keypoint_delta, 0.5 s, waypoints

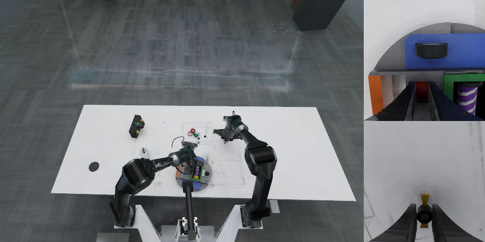R 236 1005 501, 2 100 6, 96 0 -27, 15. L 13 1002 353, 2 99 14, 98 0 -19, 13. Camera 1059, -2 85 53, 100 2 0

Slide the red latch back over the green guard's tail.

R450470459515500498485500506 L490480500512500497488500503
